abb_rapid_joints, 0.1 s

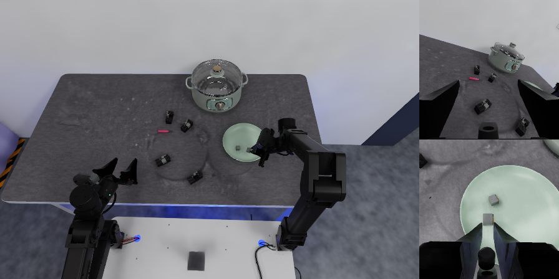R joints -2 101 58 -30 -37 -64, 349 -215 58, 24 59 -77, 92 -38 0, 15. L joints -1 7 15 -16 17 -21, 221 252 206, 94 -30 -13, -23 -89 39, 88. Camera -122 -44 926, 52 1 -86, 1 -100 -1
T_ROB_R: MoveAbsJ [-1.6,101.3,57.6,-30.3,-37.0,-64.0], vmax, fine, tool0;
T_ROB_R: g_MoveTo 15.3;
T_ROB_L: MoveAbsJ [-1.1,6.9,14.8,-15.9,16.8,-21.5], vmax, fine, tool0;
T_ROB_L: g_MoveTo 87.8;

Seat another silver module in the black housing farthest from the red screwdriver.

T_ROB_R: MoveAbsJ [4.4,92.7,49.8,-22.4,-33.7,-50.4], vmax, fine, tool0;
T_ROB_R: g_MoveTo 1.1;
